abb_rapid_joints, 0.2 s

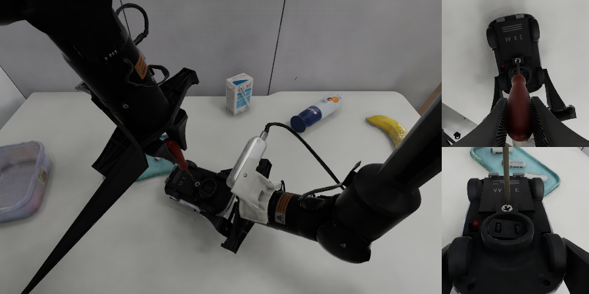R joints 46 113 -21 -6 -60 -19, 234 -16 69, 50 72 -48, 86 -45 23, 80. L joints -48 89 -70 0 59 -101, 231 49 204, 15 -22 -96, 78 -57 25, 19. Camera 3 -15 465, 66 -2 -75, -2 -100 1
T_ROB_R: MoveAbsJ [45.9,113.4,-20.6,-6.4,-60.1,-18.6], vmax, fine, tool0;
T_ROB_R: g_MoveTo 79.7;
T_ROB_L: MoveAbsJ [-47.9,89.0,-69.8,0.1,59.0,-101.4], vmax, fine, tool0;
T_ROB_L: g_MoveTo 19.1;

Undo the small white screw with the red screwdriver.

T_ROB_R: g_MoveTo 38.5;
T_ROB_L: MoveAbsJ [-48.0,89.9,-70.7,-0.1,60.1,-107.0], vmax, fine, tool0;
T_ROB_L: g_MoveTo 6.1;
